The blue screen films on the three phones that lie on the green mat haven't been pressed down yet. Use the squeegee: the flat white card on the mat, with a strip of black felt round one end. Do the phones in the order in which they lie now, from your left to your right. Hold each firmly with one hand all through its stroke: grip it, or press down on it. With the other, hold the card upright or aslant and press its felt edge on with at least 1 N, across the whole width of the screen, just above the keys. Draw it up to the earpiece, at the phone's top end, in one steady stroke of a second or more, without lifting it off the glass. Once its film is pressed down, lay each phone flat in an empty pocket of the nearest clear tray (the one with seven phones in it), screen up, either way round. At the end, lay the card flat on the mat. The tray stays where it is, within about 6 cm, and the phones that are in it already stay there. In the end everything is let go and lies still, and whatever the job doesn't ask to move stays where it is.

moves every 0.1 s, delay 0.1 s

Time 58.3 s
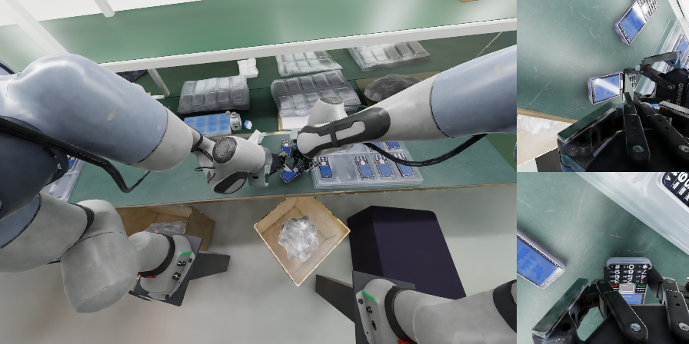C560 R536669346483598486556498417050e589530274 L517645338548582532568442545003e428515279

R499507509 L521524508
R499507509 L518521506
R499507507 L516518504
R498506505 L514516503
R498503504 L513515502
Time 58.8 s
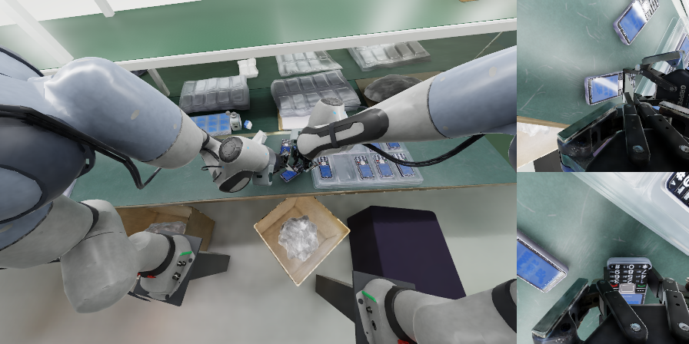C560 R536671348482598488556500417050e589531275 L520648340548582531568443545003e431517282

R498501504 L513515502
R499499503 L512515502
R500498502 L510515501
L506515501
L502513501
